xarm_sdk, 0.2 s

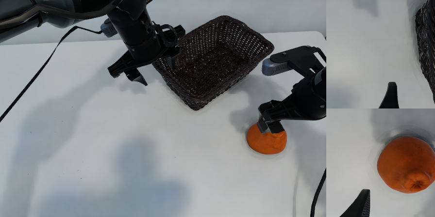R 252 -229 121, 10 3 -99, 28 -96 0, 100. L 367 31 144, 13 -20 -97, 42 -87 24, 64. Camera 58 8 506, 51 2 -86, -1 -100 -3
right.set_servo_cartesian([251.8, -228.7, 121.0, -179.8, -6.3, 16.1])
right.set_gripper_position(850)
left.set_servo_cartesian([367.2, 31.2, 144.4, 166.2, -1.5, 26.3])
left.set_gripper_position(542)

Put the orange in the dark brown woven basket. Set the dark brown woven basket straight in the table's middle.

right.set_servo_cartesian([251.9, -228.6, 121.1, -179.8, -6.3, 16.2])
left.set_servo_cartesian([371.7, 19.2, 144.1, 164.8, -0.7, 31.9])
left.set_gripper_position(540)
